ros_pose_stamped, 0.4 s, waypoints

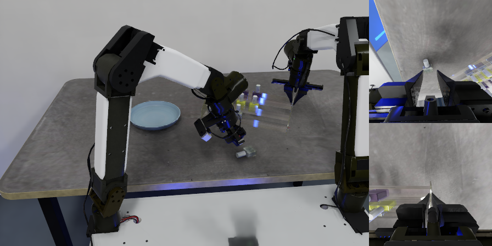R 417 -314 79, 17 -8 -98, -46 -89 0, 4. L 223 -57 69, 19 -38 -90, 97 19 13, 34. Camera -478 156 581, 84 -7 -53, -9 -100 -1
right_pose: {position: {x: 0.4166, y: -0.3141, z: 0.0789}, orientation: {x: 0.967, y: -0.235, z: 0.092, w: 0.021}}
right_gripper: {position: 0.0039}
left_pose: {position: {x: 0.2231, y: -0.0572, z: 0.0685}, orientation: {x: 0.630, y: 0.746, z: -0.085, w: 0.202}}
left_gripper: {position: 0.0336}

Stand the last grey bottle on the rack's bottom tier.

right_pose: {position: {x: 0.4167, y: -0.3141, z: 0.0791}, orientation: {x: 0.967, y: -0.235, z: 0.092, w: 0.021}}
right_gripper: {position: 0.0000}
left_pose: {position: {x: 0.2145, y: -0.0539, z: 0.0677}, orientation: {x: 0.563, y: 0.804, z: -0.109, w: 0.155}}
left_gripper: {position: 0.0344}
